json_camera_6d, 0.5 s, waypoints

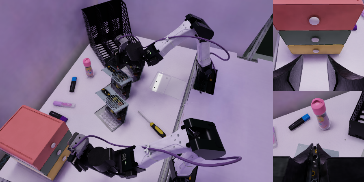R -138 -151 1064, -86 -25 45, 51 -50 70, 5. L -237 229 757, -89 -21 39, 42 -73 55, 38. Camera 942, 0 -60 -80
{"right": {"position": [-0.138, -0.151, 1.064], "rotation": [-0.047, -0.832, -0.553, 0.509, -0.496, 0.703], "gripper": 0.005}, "left": {"position": [-0.237, 0.229, 0.757], "rotation": [-0.169, -0.652, -0.739, 0.416, -0.727, 0.547], "gripper": 0.038}}

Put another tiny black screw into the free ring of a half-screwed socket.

{"right": {"position": [-0.140, -0.140, 1.079], "rotation": [-0.082, -0.823, -0.562, 0.520, -0.516, 0.680], "gripper": 0.000}, "left": {"position": [-0.237, 0.229, 0.757], "rotation": [-0.167, -0.653, -0.739, 0.417, -0.726, 0.547], "gripper": 0.038}}
